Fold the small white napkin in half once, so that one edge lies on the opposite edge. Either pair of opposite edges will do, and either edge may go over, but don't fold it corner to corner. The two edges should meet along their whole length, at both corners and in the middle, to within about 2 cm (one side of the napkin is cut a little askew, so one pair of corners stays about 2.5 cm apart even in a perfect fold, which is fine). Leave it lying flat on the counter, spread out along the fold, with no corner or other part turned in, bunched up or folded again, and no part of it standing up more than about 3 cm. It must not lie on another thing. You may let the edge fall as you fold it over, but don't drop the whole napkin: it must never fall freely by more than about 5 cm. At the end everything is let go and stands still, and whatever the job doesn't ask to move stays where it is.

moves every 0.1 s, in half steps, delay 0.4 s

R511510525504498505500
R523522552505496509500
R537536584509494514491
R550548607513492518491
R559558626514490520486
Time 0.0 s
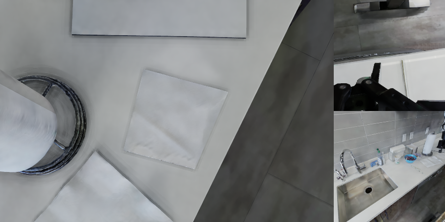C581 R469610145516595475442488420088e530513073

R562562633516488523494
R564568645518488524488
R564572650518486527493
R566574662517486530486
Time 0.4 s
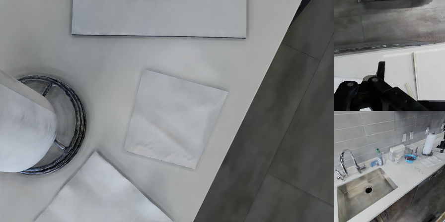C581 R473614156510597479444488418078e529513075

R569576672519486529492
R571576684522486529486
R573578692522484529493
R573578695523484528486
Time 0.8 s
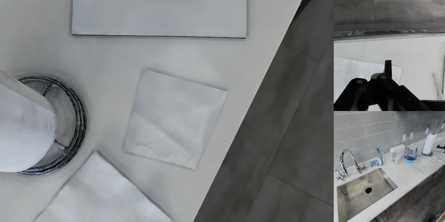C581 R483624177499599487450488414065e526515082

R572580698522484526492
R570578695523484525487
R563578693522484526494
R557574682521484524495
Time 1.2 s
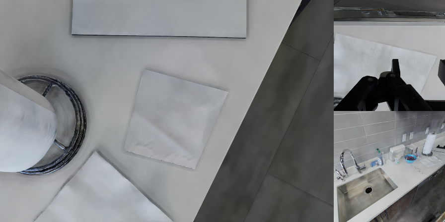C581 R493633197484599494457488411050e520519093

R552570673519484526500
R545560659516484526500
R541554648515484524500
R534544634514486522500
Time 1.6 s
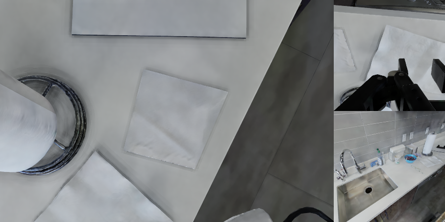C581 R506645226470595505464493407035e516532115

R529538622512488521500
R515524589510490515500
R503512560507492512500
R493500535506494508500
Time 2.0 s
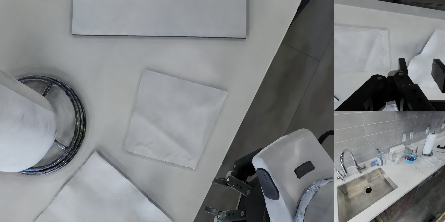C581 R514654244461591509469496405035e521546130

R488492520505496506500
R489488512504496505500
R492488509502496506500
R497492505
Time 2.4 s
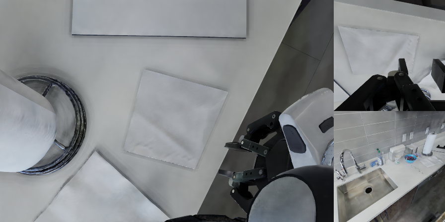C581 R519660257454588512473499404035e527560139

hold
hold
hold
hold
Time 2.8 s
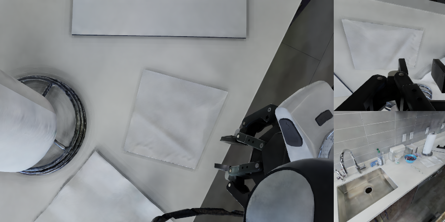C581 R518659259453587512474499403035e528562140

hold
hold
hold
hold
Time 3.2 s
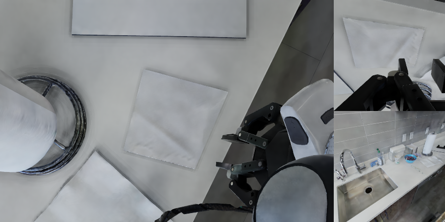C581 R518659259452587512475499403035e529563140

hold
R476518497
R454538495
R449544496500502497500
R441558498
R440566501502506496500
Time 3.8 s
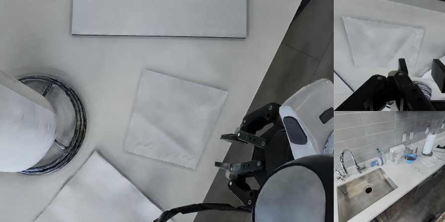C581 R518659259451587512475499403035e528563140

R452558499502508496500
R460562499502508496500
R470560499502508496500
R474556501502508496500
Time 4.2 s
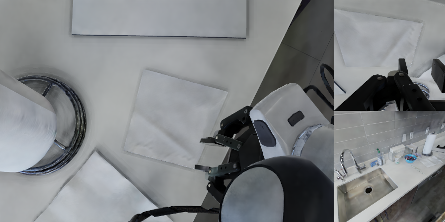C581 R510665258450586511477498403035e526565141

R480548501502508496500
R487542503502508496500
R492536506502508496500
R496530508502506496500
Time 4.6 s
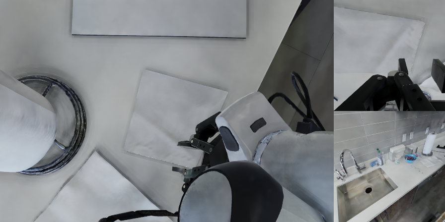C581 R503672258450586511476498403035e523569142

R498526510502506496500
R499524511503506495500
R500520513505506496500
R500520513505506496500
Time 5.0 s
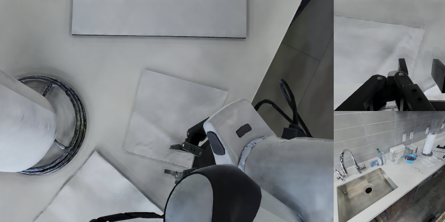C581 R500679257450586511475498403035e522572143

R501522510503504497500
R502518512503504497500
R502514512503504497465
R502510512505504496465
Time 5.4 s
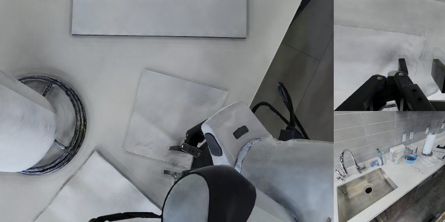C581 R500682257451586511475498403035e522573143

R503510510503504497467
R504512507502504496477
R504512507502504496486
R502512506502504496492
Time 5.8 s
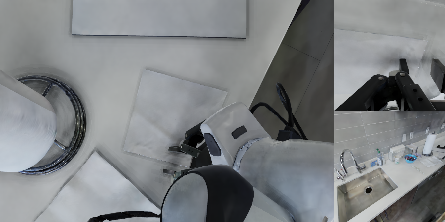C581 R499683257451586511474498403028e522574143

R502510506502504496492
R503510503500502497492
R503510500
R503510500
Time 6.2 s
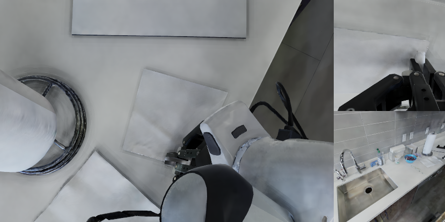C581 R499683258451586512474498403008e522575143

R503510500
R503510500
R503510500
R503510500
R503510500
R503510500
R503510500
R503510500
R503510500
R503510500
R495488504496508498492
R486464509492516499492
R476448518488530502492
R467436523484538503492
R467434526481544505492
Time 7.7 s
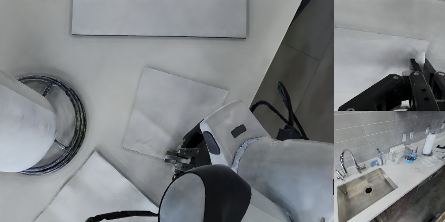C581 R499683258451586513473499404008e522575143

R469438526481546508492
R477444525479546510492
R482450523479546512492
R488456523479546515492
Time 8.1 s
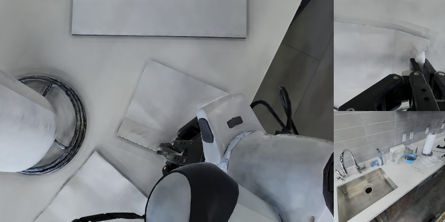C581 R496680261452586515461494408008e520575143

R489462525480546517492
R493466526479544518492
R496470529478544521492
R500474528480544522492
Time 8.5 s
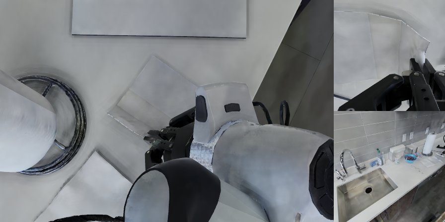C581 R491674265451585518441483421008e518575143

R505476527481542527492
R512478527482542528492
R513478525483540530492
R514478522487542532492
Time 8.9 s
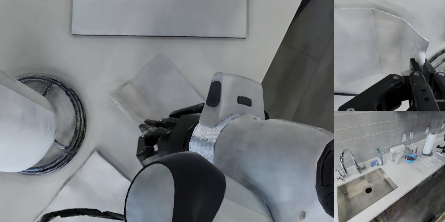C581 R490670270448582522425468442008e519576143

R514478520489544533492
R513480512489542533492
R514480504489540533492
R515482496490538535492
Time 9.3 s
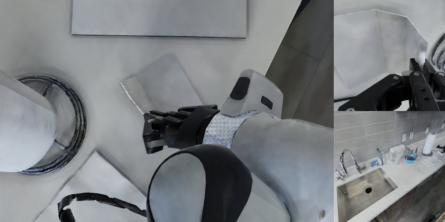C581 R491670273443577528419454463008e521578144

R517480489492538538492
R521484482495536538492
R523486475497534539492
R535492473499524533492
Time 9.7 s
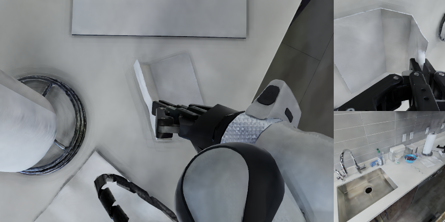C581 R494670277439569538422440483008e523578144

R544500471501514526492
R549500474503506516492
R544498478503500510492
R533496483504496507492
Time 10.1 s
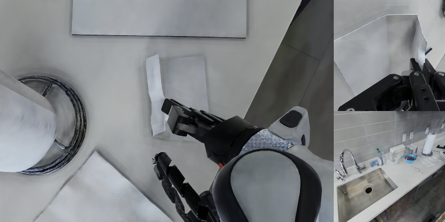C581 R498673278436560549431427500008e526578144

R512488487504492507492
R505486488504492505492
R505484491504492505492
R505484491504492505492
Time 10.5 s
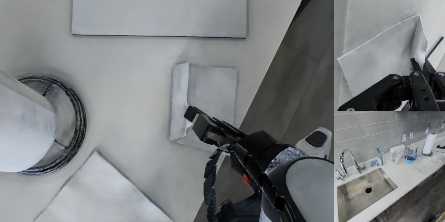C581 R508678276437555554438422507008e532578145

R506484492505492506492
R509484492505490506492
R509484492507490505492
R509482495505490503492
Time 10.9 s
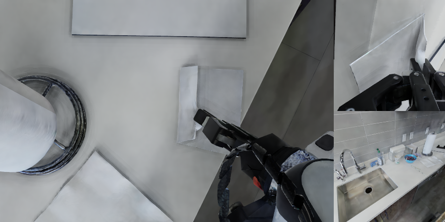C581 R511680275437555554439421508008e534579145

R503480497505492503492
R497476497505492503492
R493476498505490503492
R493476498505490503492
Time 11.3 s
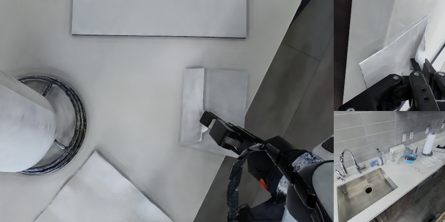C581 R514681274436555554439421508008e535579145

R493476498504490505492
R493476498504490505492
R496480498504492502492
R499486498
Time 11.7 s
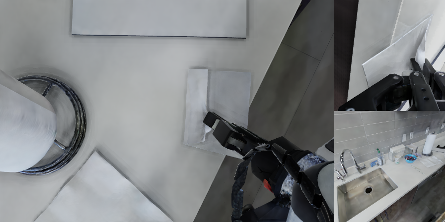C581 R515682274436555555439421508008e536580145

R499492496
R498494494
R499496496
R499496496
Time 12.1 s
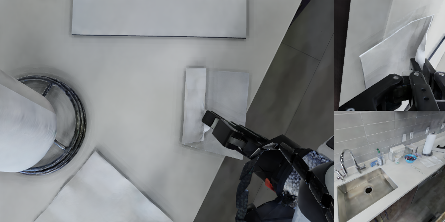C581 R514680275434552554440420504008e536580145

R499496496
R499498496
R499500496
R498502494
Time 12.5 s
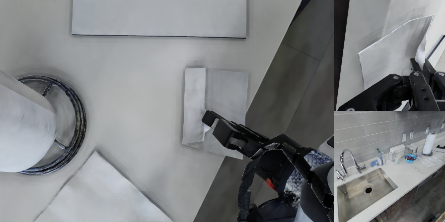C581 R514679275433552553440420503008e537579145

R498502494
R499502496
hold
hold
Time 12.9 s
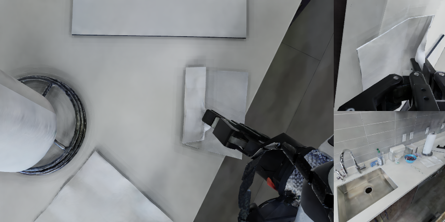C581 R514678275433552553440420503008e537579145

hold
hold
hold
hold
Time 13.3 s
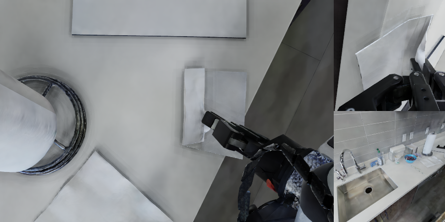C581 R514679274433552553440420503008e536579145

R488480502498502488492
R476460502498502476492
R460448502498502463492
R447442503497502456492
R443450498497502453492
R446462495497504456492
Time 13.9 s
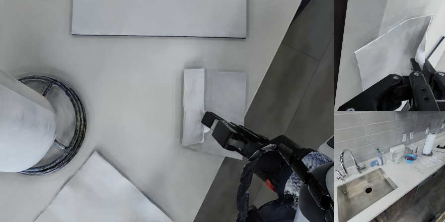C581 R513678274434554553438422503008e535577144

R451476494498504457492
R453486497496504459492
R456494498498502463492
R459496501499502467492
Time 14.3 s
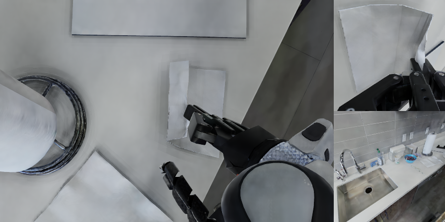C581 R505669275447567552423436503008e525569142

R466500503499502474492
R474502503499502480492
R478506505500502484492
R482508507501502486492
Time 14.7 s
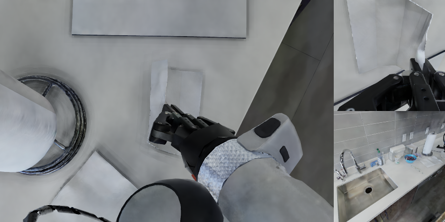C581 R497666275461577551412453504008e513566139

R481512508503502487492
R479514510503502487492
R476516509501502489492
R478516511502502490492
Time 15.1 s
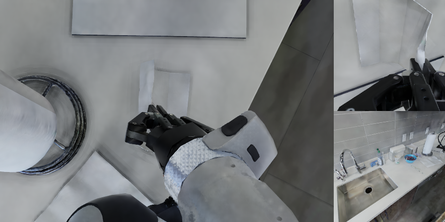C581 R493664274468581550408461504008e507566137

R483516511504502492492
R488518513503502495492
R492518512
R493518514
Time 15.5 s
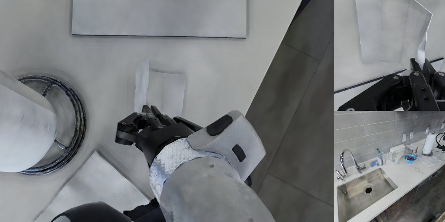C581 R490663274473583549406466505008e504566136

R493516514
R492516512
R490514513
R490510513
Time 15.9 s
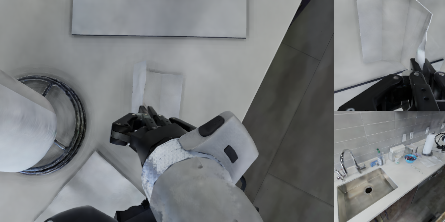C581 R490663274475583550406468506008e503566136

R492506512
R496500508
R501498504
R501496502
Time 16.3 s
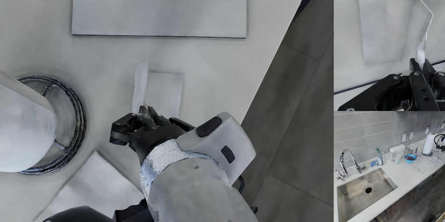C581 R489665274476583550405469506008e502567136

R503496500
R504498499
R503500497
R503500497
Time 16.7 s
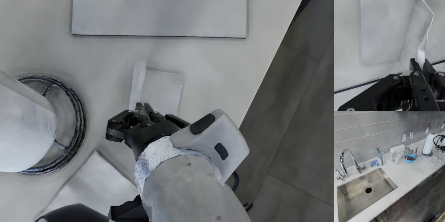C581 R488666275476583551405469506008e502569137

hold
R499500496
R496500495
R496500495
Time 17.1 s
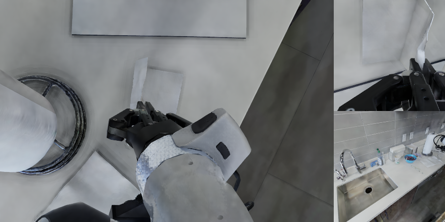C581 R489665276476583551405469506008e502569137

R496500495
R496500495
R496500495
R496500495
R497500497
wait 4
R520498496
R537498495
R555500493
R563500491
R562504490501498510492
R556508489501496517492
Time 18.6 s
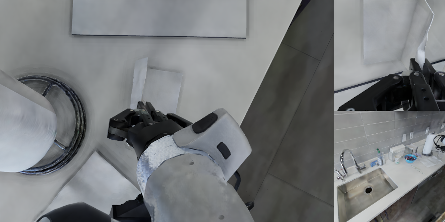C581 R489665276476583551405469506008e503569137

R551512489502496527492
R548514491503498531492
R545518494504498536492
R542520494502498537492
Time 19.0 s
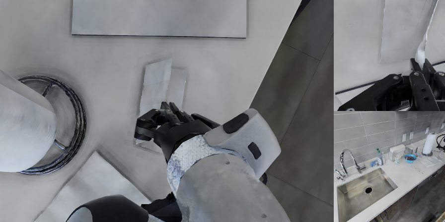C581 R499667276476583551405468506008e507568138

R536524496502500537492
R531524497504500536492
R525526502504500530492
R517524504504502520492
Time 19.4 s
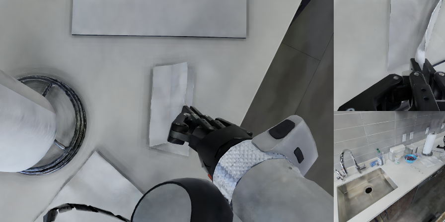C581 R506670275463578551411455506008e517568140

R514524507504502515492
R511522509505502512492
R510524512505502512492
R516526513504502515492
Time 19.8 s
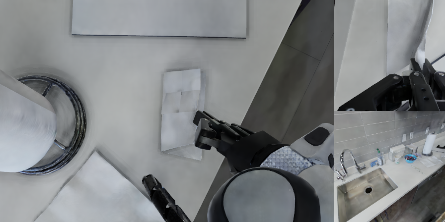C581 R511673273450570551420440505008e526568142

R520526515504502515492
R523526515504502515492
R520522517505502512492
R514516517505504506492
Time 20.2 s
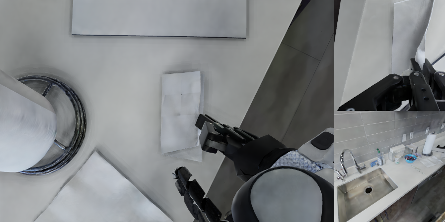C581 R511675272446567551424436505008e529570142

R510512518505504503492
R506510516504504502492
R509510516
R510512515
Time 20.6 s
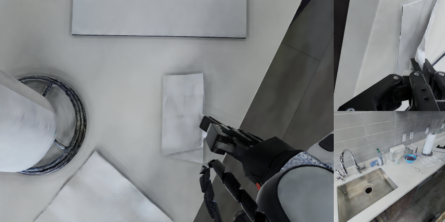C581 R513677272443565550427432505008e532572143

R510514512
R511512509
R508508506
R507502505
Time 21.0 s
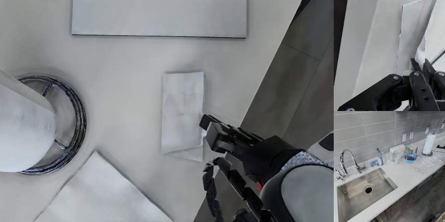C581 R513677273442563551428431504008e532573143

R504498502
hold
hold
hold
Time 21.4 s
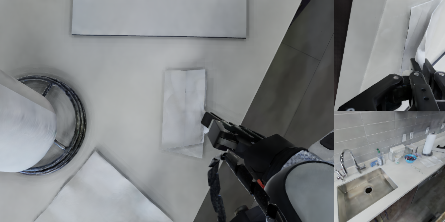C581 R514679274442562552429430504008e532575144

hold
hold
hold
hold
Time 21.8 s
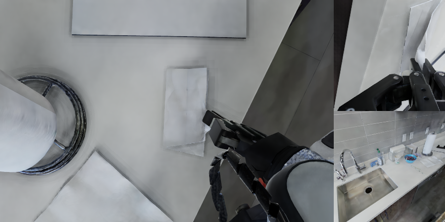C581 R514678274442562553428430504008e532575144

R497500497
R497500497
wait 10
R500496497500500500514
R500496497500500500514
R500498500500500500514
R500498500501500502505
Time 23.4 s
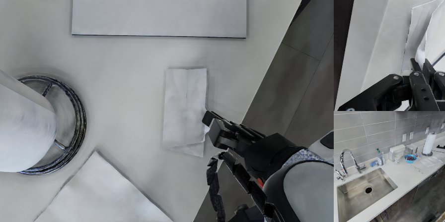C581 R514679274443563553428431504008e532575144

hold
hold
hold
hold
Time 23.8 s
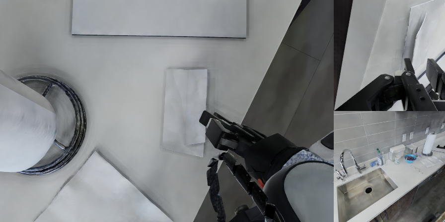C581 R514678274443563553428431505022e532575144

hold
hold
hold
R508486494500498500505
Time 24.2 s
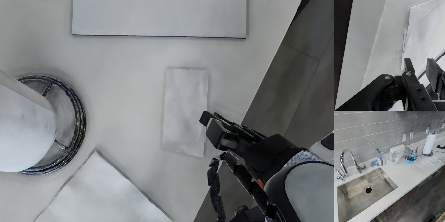C581 R514678274443563553428430505022e532574144

R517470486500498500505
R529442473500498500521
R539420459500498500517
R546396449500496500537
R546378440498496501528
R539380438497494503540
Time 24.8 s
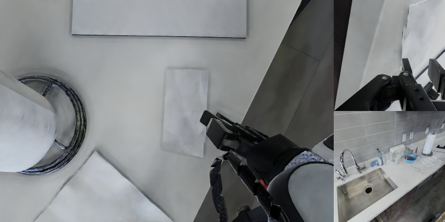C581 R515677274443563553428430505027e532574144

R532390439496494501533
R517428449496494501524
R505464462493496501515
R495492473493496501506
